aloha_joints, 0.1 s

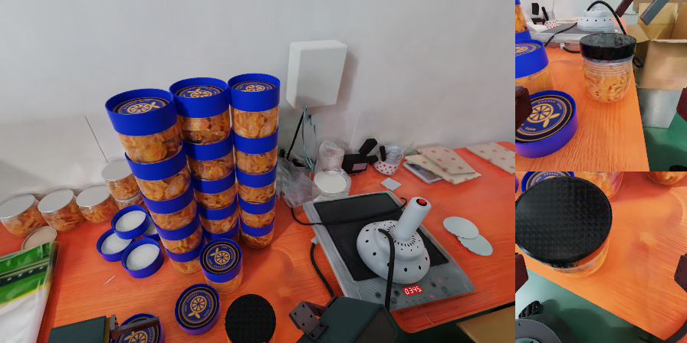R joints 154 -105 28 119 2 -110 -151, 536 -54 142, 50 41 -76, 64 -77 1, 86. L joints -97 -88 103 -142 -60 67 57, 508 171 113, 36 -91 -21, -93 -37 0, 86. Base. Camera 388 0 596, 77 0 -63, 0 -100 0
[-1.686, -1.530, 1.790, -2.486, -1.045, 1.177, 0.988, 1.00, 2.696, -1.829, 0.485, 2.079, 0.032, -1.911, -2.628, 1.00, 0.000, 0.000, 0.000]

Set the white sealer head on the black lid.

[-1.686, -1.530, 1.790, -2.486, -1.045, 1.177, 0.988, 1.00, 2.674, -1.744, 0.501, 2.217, -0.053, -1.884, -2.619, 1.00, 0.000, 0.000, 0.000]
